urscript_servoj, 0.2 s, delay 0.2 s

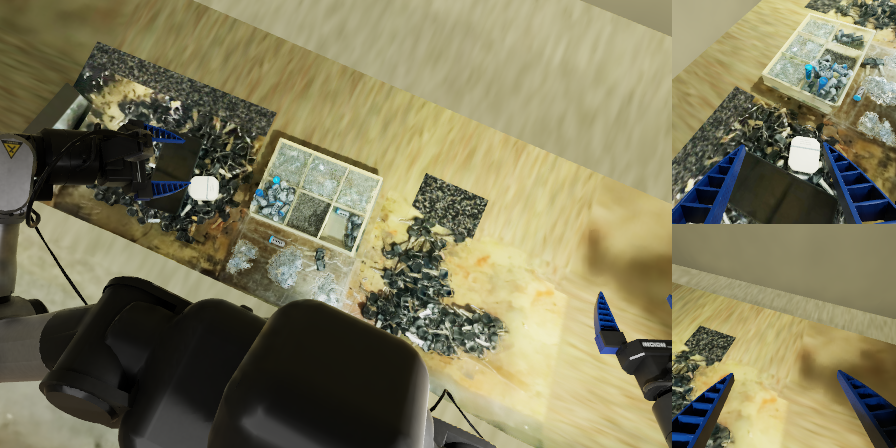R joints 36 -60 -57 -122 76 -60 62, 336 -421 246, 75 29 -59, 37 -93 1, 102. L joints 27 51 44 -111 -73 -83 -21, 260 370 138, 44 -60 -67, -82 -57 -3, 77. Camera 137 -3 1020, 15 7 -99, 41 -91 0
servoj([0.6365, -1.0537, -0.9867, -2.1372, 1.3331, -1.0502, 1.0861]) # right
rq_move(0) # right
servoj([0.4743, 0.8939, 0.7632, -1.9402, -1.2773, -1.4568, -0.3588]) # left
rq_move(64) # left

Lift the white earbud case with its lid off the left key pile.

servoj([0.5048, 0.9673, 0.6025, -1.8665, -1.2509, -1.4626, -0.1252]) # left
rq_move(86) # left
